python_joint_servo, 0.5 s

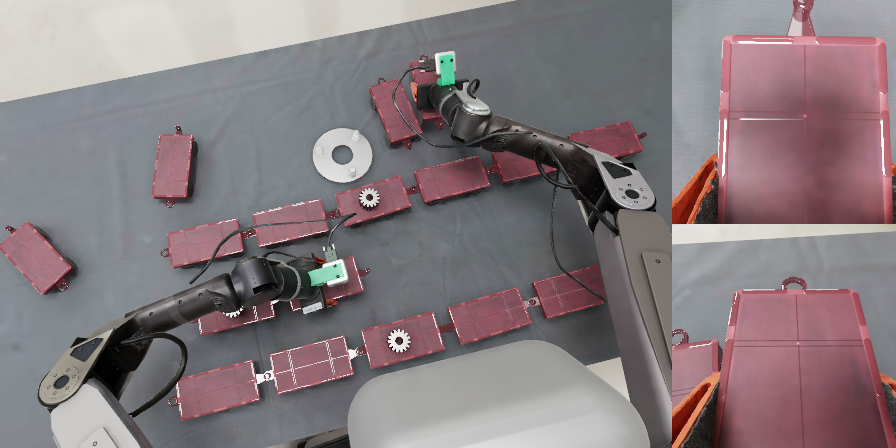R joints 21 154 -115 -68 -46 77, 717 -275 80, 80 -9 -59, -11 -99 -1, 75. L joints -13 145 -64 24 55 10, 356 64 31, 0 -50 -86, -100 0 0, 75. Camera 214 82 923, 28 -8 -96, -26 -97 0
right.servo_j([0.373, 2.683, -2.002, -1.192, -0.810, 1.349])
right.gripper.move(0.075)
left.servo_j([-0.235, 2.526, -1.123, 0.410, 0.957, 0.178])
left.gripper.move(0.075)

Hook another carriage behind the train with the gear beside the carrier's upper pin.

right.servo_j([0.405, 2.348, -1.440, -1.110, -0.714, 1.109])
right.gripper.move(0.062)
left.servo_j([-0.233, 2.523, -1.124, 0.409, 0.964, 0.181])
left.gripper.move(0.061)
